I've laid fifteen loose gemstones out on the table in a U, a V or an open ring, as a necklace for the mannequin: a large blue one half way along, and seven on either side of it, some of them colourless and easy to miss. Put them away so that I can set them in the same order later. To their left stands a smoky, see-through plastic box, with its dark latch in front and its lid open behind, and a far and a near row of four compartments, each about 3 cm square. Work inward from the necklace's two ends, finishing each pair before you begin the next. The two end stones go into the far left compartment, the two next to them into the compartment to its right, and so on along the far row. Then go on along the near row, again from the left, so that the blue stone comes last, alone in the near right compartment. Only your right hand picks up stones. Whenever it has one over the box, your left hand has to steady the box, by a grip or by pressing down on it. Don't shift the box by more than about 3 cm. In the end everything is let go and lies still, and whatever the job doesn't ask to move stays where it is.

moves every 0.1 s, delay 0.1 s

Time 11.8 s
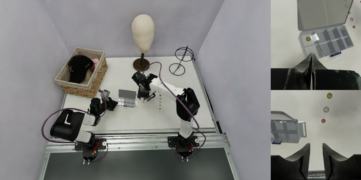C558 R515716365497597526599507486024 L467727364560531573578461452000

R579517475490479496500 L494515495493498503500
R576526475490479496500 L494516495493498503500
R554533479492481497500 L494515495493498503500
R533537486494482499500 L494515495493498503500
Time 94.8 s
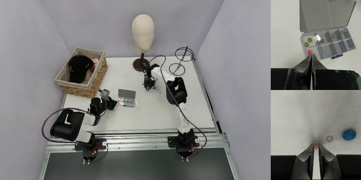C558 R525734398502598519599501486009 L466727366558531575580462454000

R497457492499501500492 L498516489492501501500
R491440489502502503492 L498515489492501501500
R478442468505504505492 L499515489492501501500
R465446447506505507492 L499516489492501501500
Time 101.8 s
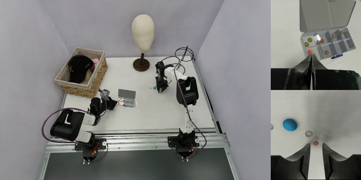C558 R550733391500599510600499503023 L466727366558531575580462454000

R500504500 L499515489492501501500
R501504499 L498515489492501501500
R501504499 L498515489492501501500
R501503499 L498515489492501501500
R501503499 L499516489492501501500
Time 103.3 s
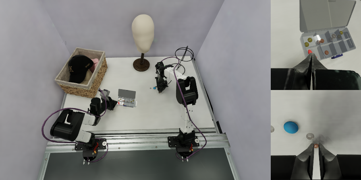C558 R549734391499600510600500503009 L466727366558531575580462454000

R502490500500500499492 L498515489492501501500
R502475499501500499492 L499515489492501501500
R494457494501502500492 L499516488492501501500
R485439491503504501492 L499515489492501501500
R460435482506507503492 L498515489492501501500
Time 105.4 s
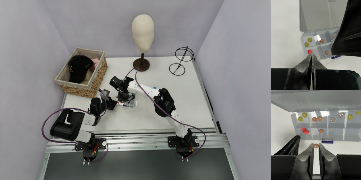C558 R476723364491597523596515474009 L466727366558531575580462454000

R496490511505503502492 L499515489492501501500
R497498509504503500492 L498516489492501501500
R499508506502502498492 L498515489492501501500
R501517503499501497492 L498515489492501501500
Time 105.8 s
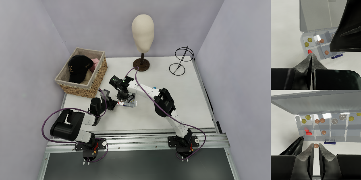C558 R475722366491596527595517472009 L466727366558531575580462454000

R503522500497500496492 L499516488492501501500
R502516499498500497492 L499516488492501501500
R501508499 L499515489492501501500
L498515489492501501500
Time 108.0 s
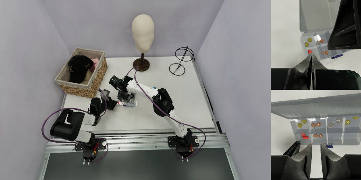C558 R478723366496597525596511473017 L466727366558531575580462454000

R586472509498485497508 L498516489492501501500
R581477520499482499500 L498516489492501501500
R568484537500479501500 L499516489492501501500
R560492546499477500500 L499516489492501501500
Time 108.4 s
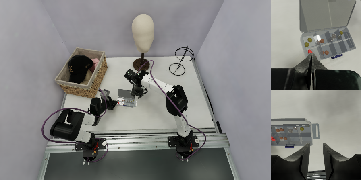C558 R505716371500598521598504479026 L466727366558531575580462454000

R552496555498476499500 L499515489492501501500
R546498561498475498500 L498515489492501501500
R536512561498475498500 L498515489492501501500
R533528553496476497500 L498515489492501501500
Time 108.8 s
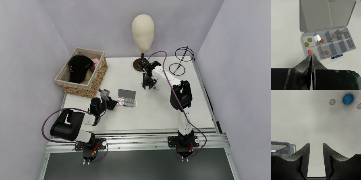C558 R523716390499598522600502493026 L466727366558531575580462454000

R523538530494478497500 L499516488492501501500
R511538516495481499500 L499516489492501501500
R500522505497485501500 L499515489492501501500
R493507503500490503500 L498515489492501501500
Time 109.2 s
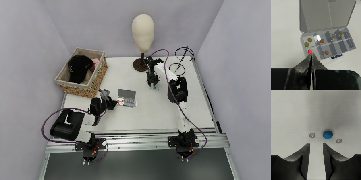C558 R533728401502599516600497508026 L466727366558531575580462454000

R492501501501493503500 L498515489492501501500
R493501499500495503500 L498515489492501501500
R493501498499496503500 L499516489492501501500
R493500498499496503500 L499516489492501501500
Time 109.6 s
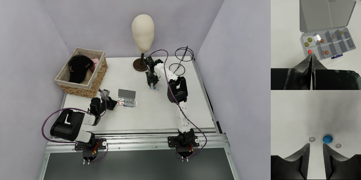C558 R533729402501598517599497513026 L466727366558531575580462454000

R493505498499497503500 L499515489492501501500
R495511499 L498515489492501501500
R496515499 L498515489492501501500
R498516499 L498516489492501501500
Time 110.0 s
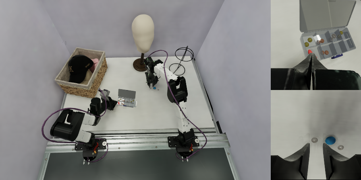C558 R532730402498599517599499516026 L466727366558531575580462454000

R498512501 L499515489492501501500
R498509501 L499515489492501501500
R498507501 L499515489492501501500
R499506499 L498516489492501501500
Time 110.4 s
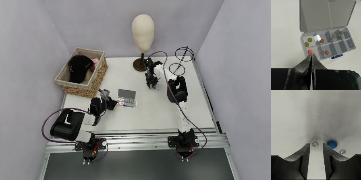C558 R531732402498599517599500516026 L466727366558531575580462454000

R499505499 L498515489492501501500
R500505499 L498515489492501501500
R500505498 L499515489492501501500
R500505498 L499516488492501501500
R500504498 L499515489492501501500
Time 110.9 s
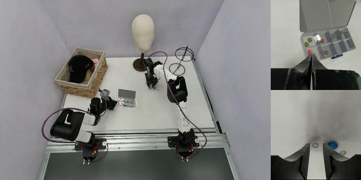C558 R531733402497598517599500516026 L466727366558531575580462454000

R500503499 L498515489492501501500
L498515489492501501500
L499516489492501501500
L499516488492501501500
L499515489492501501500
L498515489492501501500
R500502500500500500475 L498515489492501501500
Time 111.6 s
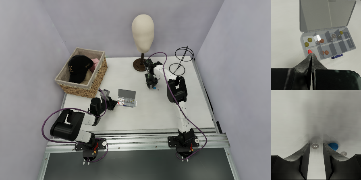C558 R531734401497599516599500516026 L466727366558531575580462454000

R500504500500500500475 L498515489492501501500
R501504500500500499483 L499515489492501501500
R502504500500501499489 L499515489492501501500
R502490500500501499489 L499515489492501501500
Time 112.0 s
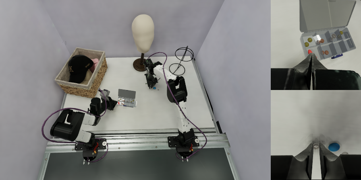C558 R531734401496599516599501516012 L466727366558531575580462454000

R502475500500501499489 L498516489492501501500
R498457493501500499490 L498515489492501501500
R493440487503500500490 L498515489492501501500
R478440465504500501490 L499515489492501501500
R466440445506500501490 L499516489492501501500
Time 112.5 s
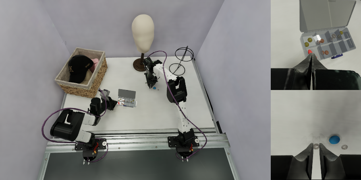C558 R529729399497599514598500518012 L466727366558531575580462454000

R455448432508500503490 L499515489492501501500
R450460428509501503490 L498515489492501501500
R443475440510503504490 L498515489492501501500
R438484453510505504490 L498515489492501501500
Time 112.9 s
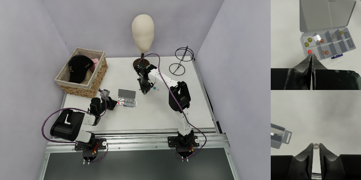C558 R515718376495599516597501525012 L466727366558531575580462454000

R429490474511507505490 L499516489492501501500
R424492487510507505490 L499515489492501501500
R439503502510508505490 L499516489492501501500
R457514510508508504490 L498515489492501501500
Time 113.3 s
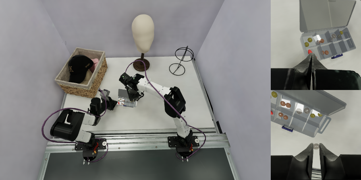C558 R492718362491597521596503528012 L466727366558531575580462454000

R486512510506508501490 L498515489492501501500
R497502514505507501490 L498516489492501501500
R501496513505506501490 L499516489492501501500
R502495511504505501490 L499515489492501501500
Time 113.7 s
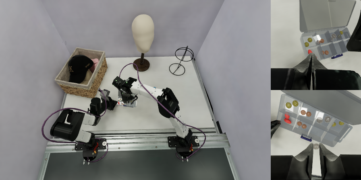C558 R484722362490597524597504526012 L466727366558531575580462454000

R502495510504504500490 L499515489492501501500
R503495510504504500490 L498515489492501501500
R504502508502504498490 L498516489492501501500
R504509506500503497490 L498516489492501501500
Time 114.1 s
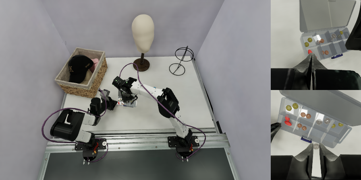C558 R484722363490596526597503524012 L466727366558531575580462454000

R503514503499502497490 L499515489492501501500
R502517501498501496490 L499515489492501501500
R501511501 L499515489492501501500
R500505501 L498515489492501501500
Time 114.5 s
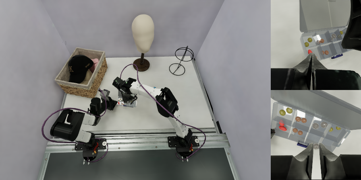C558 R485726364494597525598500522012 L466727366558531575580462454000

L498516489492501501500
R499498501 L498516489492501501500
R499498501 L499515489492501501500
R499498501 L499516489492501501500
R499498501 L499516488492501501500
R499498501 L498515489492501501500
R499498501 L498515489492501501500
R499497501 L498515489492501501500
R499498501 L499515489492501501500
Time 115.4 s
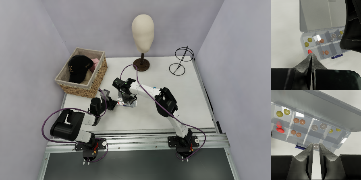C558 R485727364495597525598500521012 L466727366558531575580462454000

L499515489492501501500
L499515489492501501500
R502501499 L498515489492501501500
L498515489492501501500
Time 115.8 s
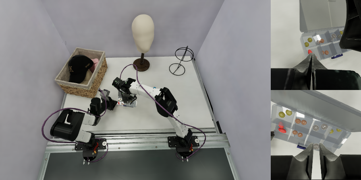C558 R485727364494597525598500521012 L466727366558531575580462454000

L498516489492501501500
L499515489492501501500
L499515488492501501500
R500503500500500500514 L499515489492501501500
R500506500500500500507 L498515489492501501500
R500492500500500500506 L498515489492501501500
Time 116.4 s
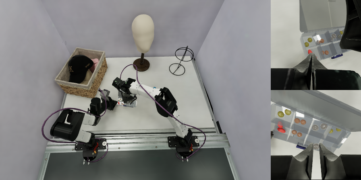C558 R485727364495597525598500521017 L466727366558531575580462454000

R500479500 L498515489492501501500
R512466501499499500500 L499516488492501501500
R524457502499497500500 L499516489492501501500
R552468505497496499507 L499515489492501501500
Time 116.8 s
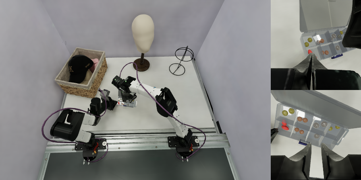C558 R485723365495597525598500521019 L466727366558531575580462454000

R571471508496494499507 L498515489492501501500
R581477517496492500505 L498516489492501501500
R578483526496490501500 L498515489492501501500
R570491535496487501500 L499515489492501501500
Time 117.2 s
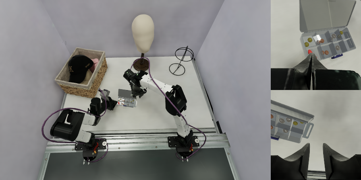C558 R507716371499598521598497520026 L466727366558531575580462454000

R565497538495485501500 L499515489492501501500
R561501539494484501500 L499515489492501501500
R559503542494484501500 L498515489492501501500
R551517542494484501500 L498515489492501501500
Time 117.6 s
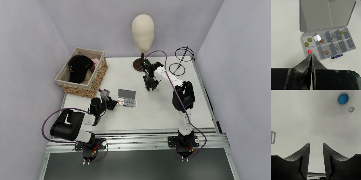C558 R530715385499598518597497525026 L466727366558531575580462454000

R547531538493484501500 L498515489492501501500
R529539521493485501500 L499516489492501501500
R513540511494486502500 L499516489492501501500
R498525504498489503500 L499515489492501501500
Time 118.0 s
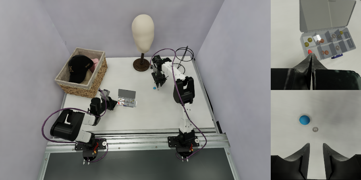C558 R547724397500599510595496532026 L466727366558531575580462454000

R490512501500491504500 L498515489492501501500
R490506498500494504500 L498515489492501501500
R491505497499495503500 L498516489492501501500
R491505496499495503500 L499515489492501501500
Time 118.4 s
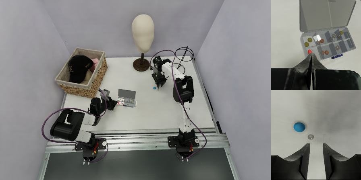C558 R548727399500599510593496536026 L466727366558531575580462454000

R491505495499496503500 L499515488492501501500
R492511495499496503500 L499515488492501501500
R494515496499498502500 L498515489492501501500
R496514499 L498515489492501501500
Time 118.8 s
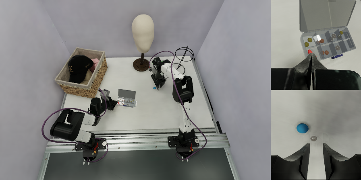C558 R547730397498600509592499539026 L466727366558531575580462454000

R498511503 L498516489492501501500
R498509503 L499515489492501501500
R499508502 L499515489492501501500
R499506501 L499515489492501501500
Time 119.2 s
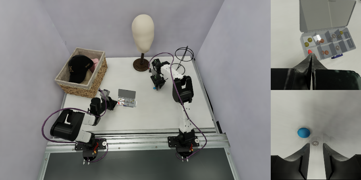C558 R546733397497599510592499540026 L466727366558531575580462454000

R499505500 L498516489492501501500
R500504499 L498515489492501501500
R500504499 L498515489492501501500
R500504499 L499515489492501501500
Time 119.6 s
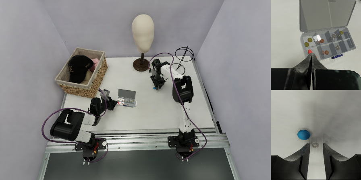C558 R546733398497599510592499540026 L466727366558531575580462454000

R500503499 L499515489492501501500
R500502499 L499515489492501501500
L498515489492501501500
L498515489492501501500
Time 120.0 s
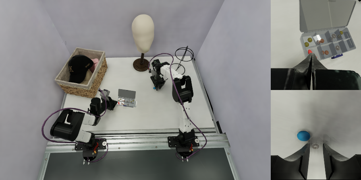C558 R546734398497599509592499540026 L466727366558531575580462454000

L498515489492501501500
L499515489492501501500
L499515488492501501500
L499516489492501501500
R500502500500500500475 L499515489492501501500
R500504500500500500475 L498515489492501501500
R501504500500500500483 L498515489492501501500
R502504500500500500489 L498515489492501501500
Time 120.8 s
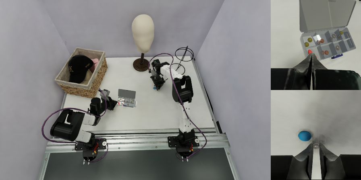C558 R545734397496599509592500540012 L466727366558531575580462454000

R502489500500500500489 L499515489492501501500
R502475500500500500489 L499515489492501501500
R494460496501501500490 L499515489492501501500
R485445493503502501490 L498515489492501501500
R463443484505504502490 L498515489492501501500
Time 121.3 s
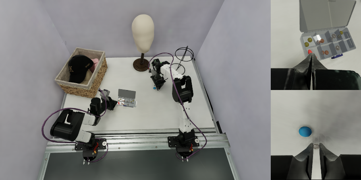C558 R545731397497600507592500540012 L466727366558531575580462454000

R446444472506505503490 L498516489492501501500
R433450465508507504490 L499515489492501501500
R428457464510509504490 L499515489492501501500
R431468465510512504490 L499515489492501501500
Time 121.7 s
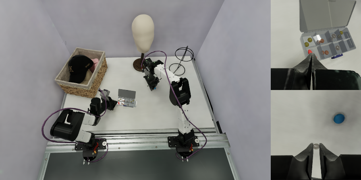C558 R528722388494599510591502541012 L466727366558531575580462454000

R434478466510515504490 L498515489492501501500
R435485469510516504490 L498516489492501501500
R434487471511516504490 L498515489492501501500
R433490474511515505490 L499516489492501501500
